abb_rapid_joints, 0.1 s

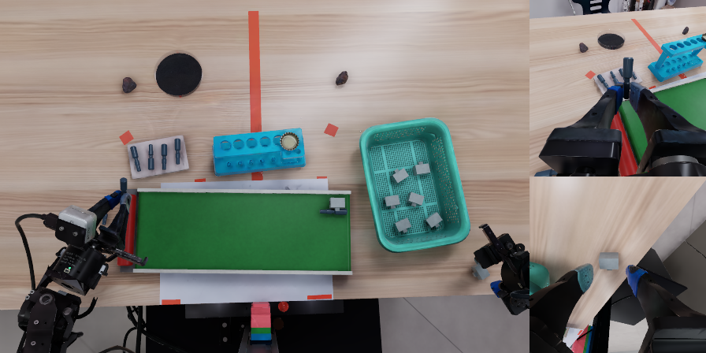R joints -21 51 5 73 81 -37 -53, 123 -382 36, -1 1 -100, -88 -47 0, 40. L joints 27 -31 -2 82 -22 -27 -15, 255 213 108, 85 -40 -35, -39 -92 9, 7. Camera 159 3 856, 16 -2 -99, -3 -100 1
T_ROB_R: MoveAbsJ [-21.0,51.3,4.6,73.2,81.4,-37.0,-53.4], vmax, fine, tool0;
T_ROB_R: g_MoveTo 40.2;
T_ROB_L: MoveAbsJ [26.9,-31.1,-2.2,81.6,-21.6,-27.2,-14.6], vmax, fine, tool0;
T_ROB_L: g_MoveTo 7.0;

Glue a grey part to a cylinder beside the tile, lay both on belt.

T_ROB_R: MoveAbsJ [-20.9,50.9,5.5,73.3,80.7,-36.3,-53.1], vmax, fine, tool0;
T_ROB_R: g_MoveTo 41.0;
T_ROB_L: g_MoveTo 0.0;
